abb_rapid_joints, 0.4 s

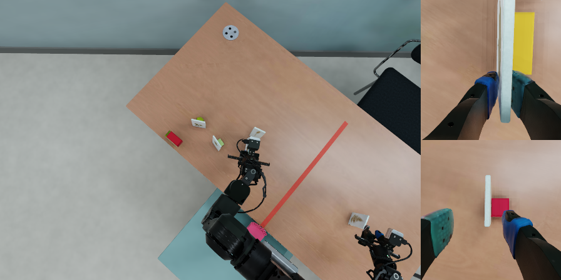R joints 10 60 -25 82 63 11 -32, 339 -288 173, 62 22 -76, 26 -96 -6, 36. L joints 2 -7 -5 91 -6 25 62, 277 245 88, 38 25 -89, 49 -87 -4, 5. Camera 66 272 1277, 13 11 -99, 65 -76 0
T_ROB_R: MoveAbsJ [10.5,60.2,-24.6,82.1,62.9,10.7,-32.4], vmax, fine, tool0;
T_ROB_R: g_MoveTo 35.5;
T_ROB_L: MoveAbsJ [1.8,-7.3,-4.9,90.6,-5.6,25.0,61.6], vmax, fine, tool0;
T_ROB_L: g_MoveTo 5.0;

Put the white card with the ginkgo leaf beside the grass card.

T_ROB_R: g_MoveTo 36.1;
T_ROB_L: MoveAbsJ [-0.1,-6.6,-4.6,86.7,-5.8,24.9,59.1], vmax, fine, tool0;
T_ROB_L: g_MoveTo 0.0;
